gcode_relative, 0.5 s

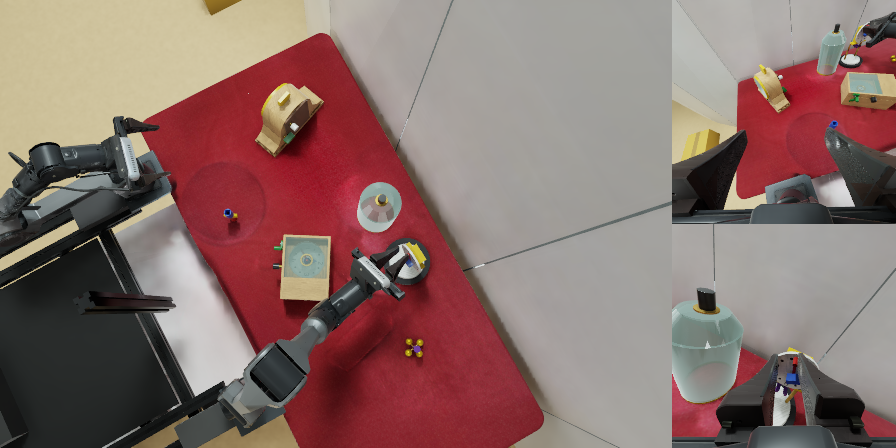R 473 -186 178, 97 18 -17, 24 -89 39, 23. L 100 272 265, 82 -12 -57, -23 -96 -13, 100. Camera 283 -223 1397, 8 14 -99, 88 -48 0

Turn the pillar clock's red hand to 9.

T1 G91 G1 X-0.9 Y10.9 Z-12.6 A-19.0 B-3.0 C4.4 S24.1
